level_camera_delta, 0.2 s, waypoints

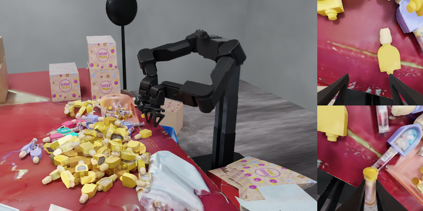R -79 697 1787, -10 99 -1, -85 -8 51, 16. L -35 697 1637, -17 98 -13, -59 0 80, 65. Camera 787, 0 34 94, 100 0 0

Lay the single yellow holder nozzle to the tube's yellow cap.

R510507491498507495491 L513484480498504503501
